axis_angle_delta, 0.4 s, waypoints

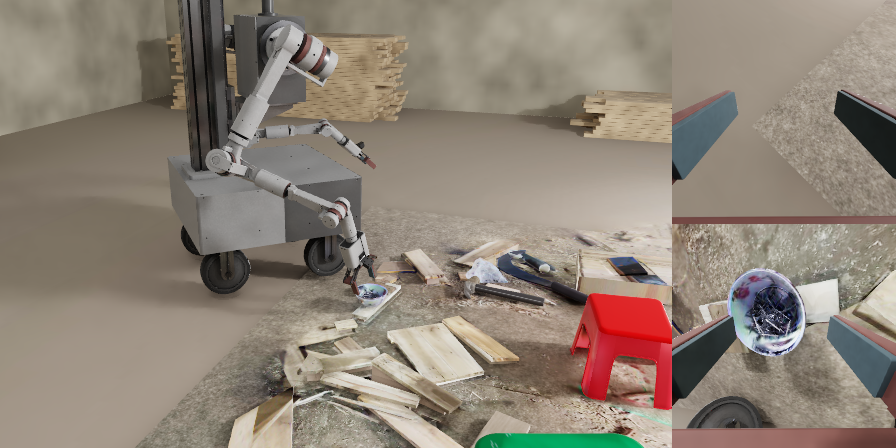R 185 -503 110, 32 15 -94, -84 -42 -35, 77. L 645 395 238, 75 1 -66, 0 -100 -2, 78. Base. Camera -603 -2115 972, 37 86 -34, 92 -39 0

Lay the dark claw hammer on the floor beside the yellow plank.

right position: 1.9 -0.1 1.5; rotation: -0.64 0.41 0.64 1.8; gripper: 7.8
base: 0.0 0.0 0.0
